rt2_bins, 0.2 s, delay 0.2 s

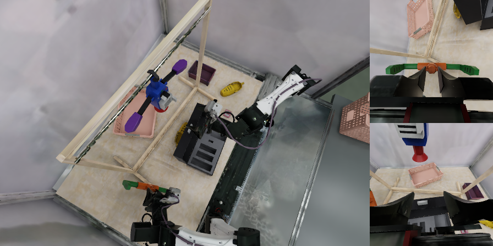R 288 -32 297, 99 -2 -14, -2 -100 0, 87. L 311 305 166, 55 -68 -48, -78 -21 -60, 34. Camera 206 209 1007, 14 -27 -95, -89 -46 0

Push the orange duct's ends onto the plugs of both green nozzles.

0 138 138 139 125 112 128 2 104 115 111 132 170 115 255
